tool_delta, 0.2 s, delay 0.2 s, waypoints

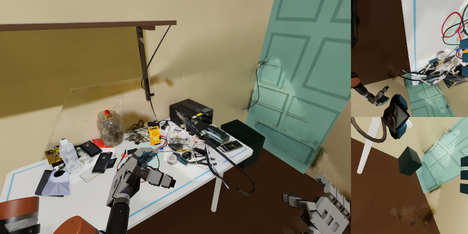R 517 664 440, -9 70 70, -99 -3 -10, 141, tips -102 -34 150, -164 -201 127, -135 -219 125, -105 -237 123. L -51 477 388, 72 68 13, -51 40 76, 145, tips -104 36 147, -157 205 127, -128 223 125, -95 235 127. Base. Camera 655, 0 51 86, 100 1 0

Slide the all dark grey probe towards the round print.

R500500500500500500501t500500500r500500500 L500501501500500500499t499500500i500500500m501499501r500499500 B519492500
